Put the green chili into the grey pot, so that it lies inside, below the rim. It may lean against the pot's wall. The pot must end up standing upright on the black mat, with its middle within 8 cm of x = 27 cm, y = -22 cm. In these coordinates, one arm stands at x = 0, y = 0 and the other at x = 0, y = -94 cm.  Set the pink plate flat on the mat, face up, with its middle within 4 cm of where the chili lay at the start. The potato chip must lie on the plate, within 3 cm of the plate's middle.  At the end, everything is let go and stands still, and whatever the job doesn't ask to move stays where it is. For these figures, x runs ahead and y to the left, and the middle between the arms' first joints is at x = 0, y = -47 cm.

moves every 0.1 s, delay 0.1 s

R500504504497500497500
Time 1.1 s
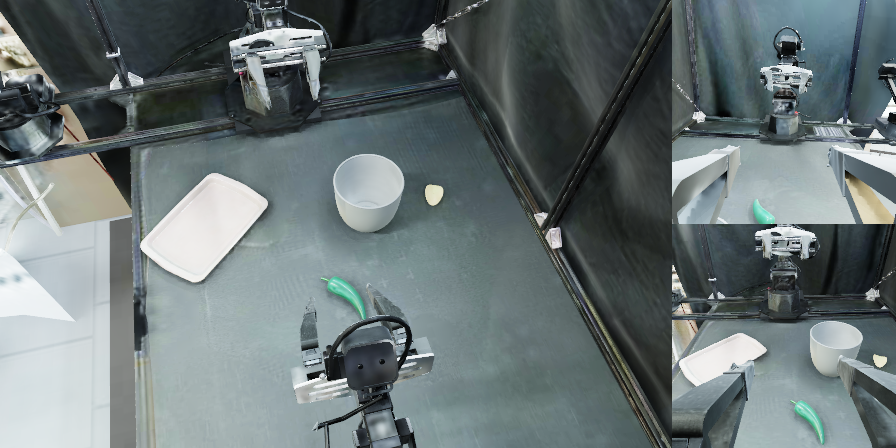C556 R498647324477506597597500523062 L480643401523500403597505523063

R500508507493500495500
R500512514489500491500
R500511518487500489500
R501512521485500487500
R501512521485499487500
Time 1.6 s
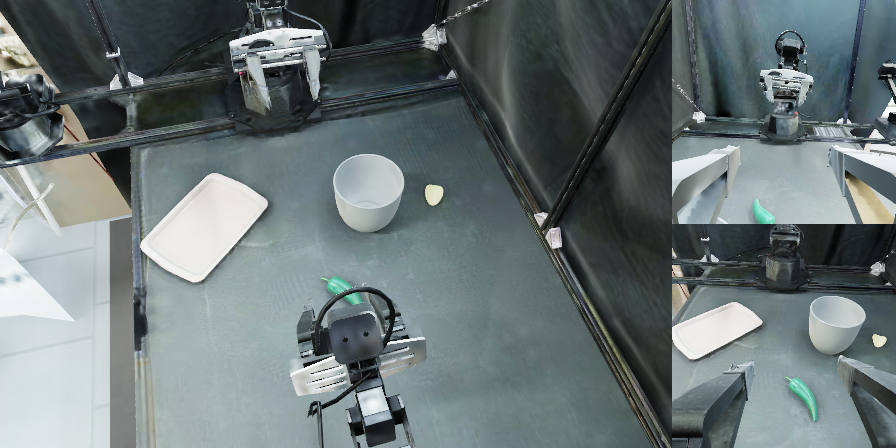C556 R497654328478525594597493525062 L480643401523500403597505523063

R501512522485499488500
R501512521484498488500
R501512522484497488500
R502512521484497490500
R502511522484498491500
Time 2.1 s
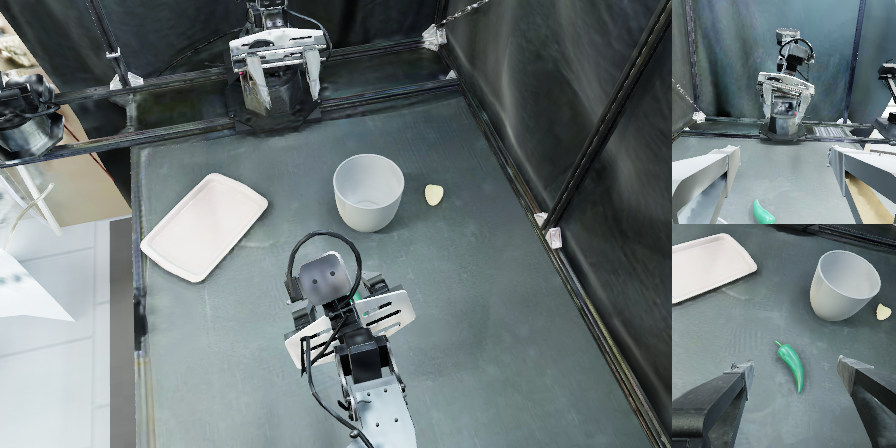C556 R496664336481553582592480534062 L480643401523500403597505523063

R503510522485498491500
R502509522485497490500
R502509522485496490500
R502509522485496489500
R502509522485496489500
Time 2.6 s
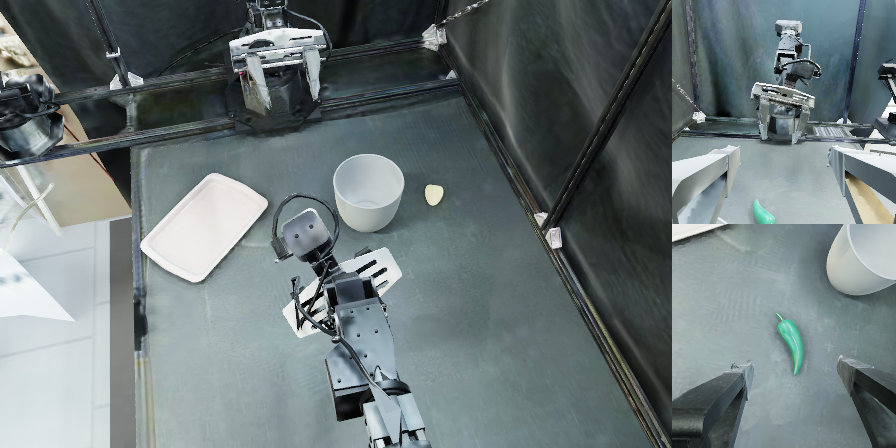C556 R496673344487577563586476546062 L480643401523500403597505523063

R502509522485496489500
R501508522485495490500
R500508521485494491500
R500508520485494491500
R500509518485493491500
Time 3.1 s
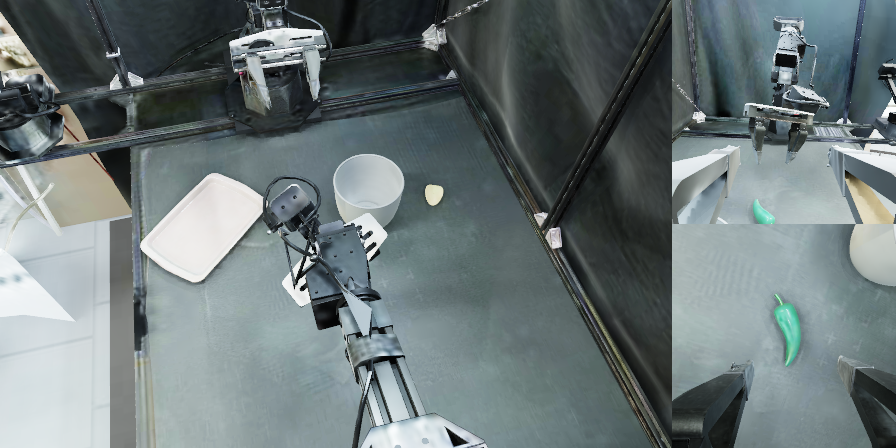C556 R496683351497592539577478560062 L480643401523500403597505523063

R500509518485493492500
R500510516485493493500
R501511514485493493500
R502510511485493493500
R502508509487494494500
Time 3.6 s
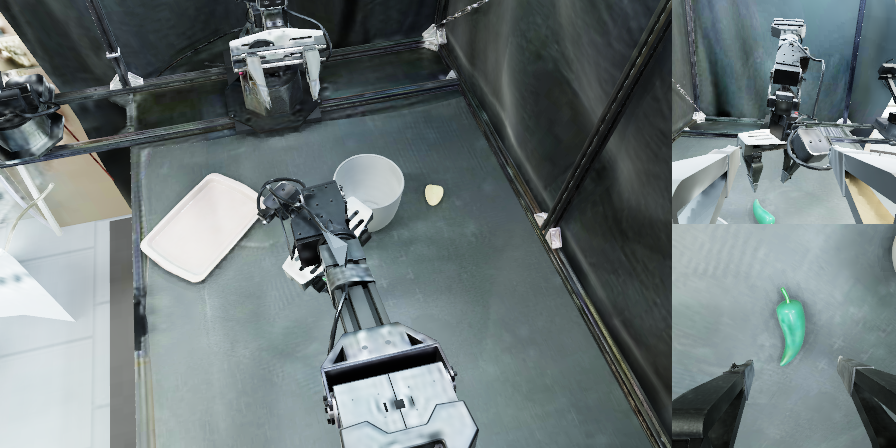C556 R497693357506599511567487573062 L480643401523500403597505523063

R501502507491495496500
R501499506494496498500
R501497504495496498500
R502496504496497499500
R502494504497497499500
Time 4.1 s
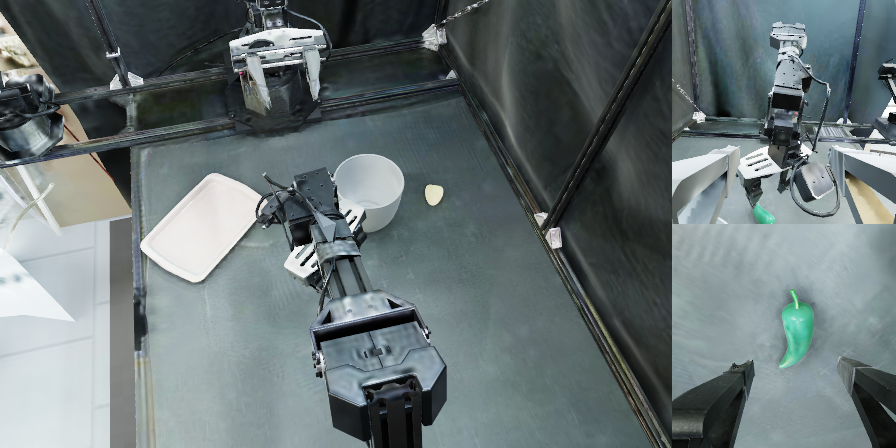C556 R497700357512599494561497580062 L480643401523500403597505523063

R501492504498498499500
R502492504498498499500
R502493504498498499500
R501491504
R501488505
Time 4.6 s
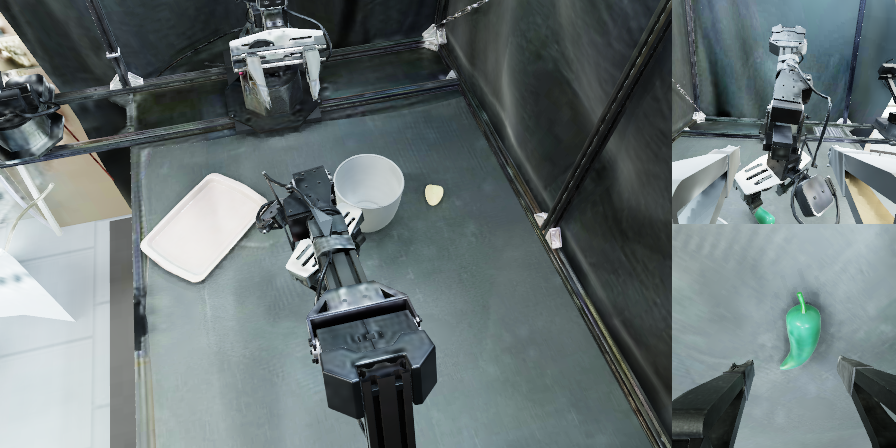C556 R498703357515598486558503582062 L480643401523500403597505523063

R500486506
R500486505503500501500
R500486505503500501500
R500486505503500501500
R500485505503500501500
R500485505503500501500
R501486505504500500500
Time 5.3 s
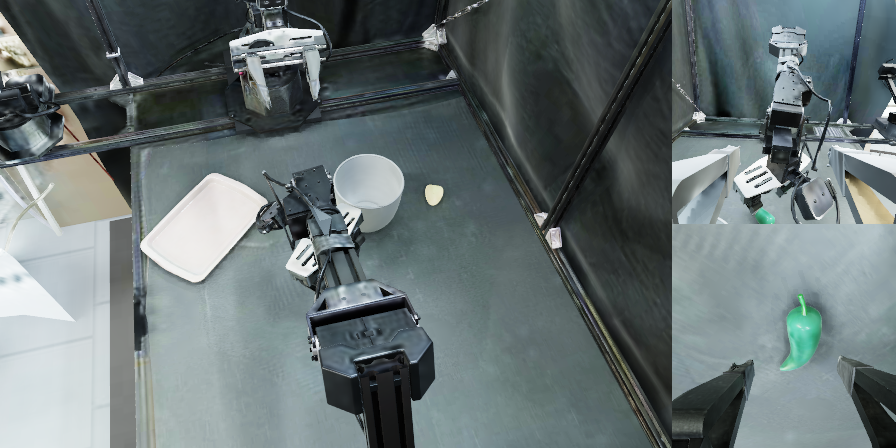C556 R498704357515598485557504582062 L480643401523500403597505523063

R500485505504500501500
R500485505504500501500
R500486504503500501500
R501486504503500501500
R501486504503500501500
R500485505504500501500
R501485505504501500500
R501485504504501500500
R501485504504500501500
R500486504503500501500
